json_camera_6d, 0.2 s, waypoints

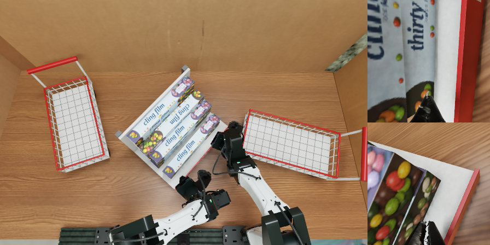R 152 51 934, -17 -41 89, 88 35 33, 0. L -6 228 890, -37 -36 85, 53 68 52, 0. Camera 988, 0 -32 -95
{"right": {"position": [0.152, 0.051, 0.934], "rotation": [0.447, -0.842, -0.302, 0.878, 0.348, 0.329], "gripper": 0.000}, "left": {"position": [-0.006, 0.228, 0.890], "rotation": [0.764, -0.642, 0.063, 0.525, 0.676, 0.517], "gripper": 0.000}}

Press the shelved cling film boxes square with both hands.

{"right": {"position": [0.146, 0.052, 0.957], "rotation": [0.427, -0.861, -0.277, 0.882, 0.329, 0.337], "gripper": 0.000}, "left": {"position": [-0.005, 0.217, 0.907], "rotation": [0.760, -0.646, 0.064, 0.530, 0.674, 0.515], "gripper": 0.000}}
